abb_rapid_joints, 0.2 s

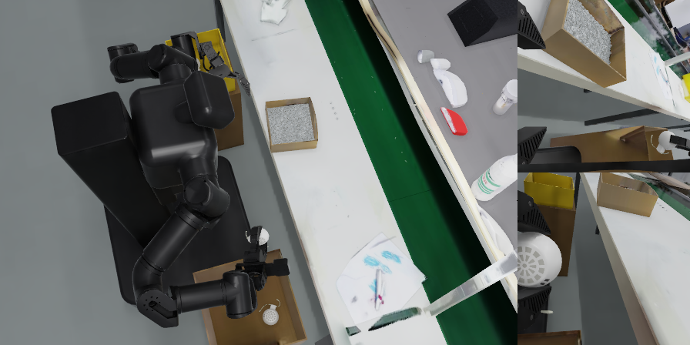R joints 69 -30 -43 -132 -72 55 34, 148 -266 34, 35 73 -59, 7 -65 -76, 65. L joints 47 30 29 -113 7 -23 -71, 214 255 54, 33 -79 -51, -94 -23 -25, 93. Camera 14 -705 1721, 11 37 -92, 96 -28 0
T_ROB_R: MoveAbsJ [68.6,-29.5,-42.9,-131.9,-72.2,55.4,34.4], vmax, fine, tool0;
T_ROB_R: g_MoveTo 64.6;
T_ROB_L: MoveAbsJ [46.7,30.3,29.5,-113.1,7.3,-23.4,-71.3], vmax, fine, tool0;
T_ROB_L: g_MoveTo 92.8;

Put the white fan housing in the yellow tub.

T_ROB_R: MoveAbsJ [67.7,-29.5,-39.4,-133.5,-69.8,52.2,38.5], vmax, fine, tool0;
T_ROB_R: g_MoveTo 40.0;
T_ROB_L: MoveAbsJ [43.9,30.7,25.3,-114.4,8.3,-21.9,-71.4], vmax, fine, tool0;
T_ROB_L: g_MoveTo 92.6;
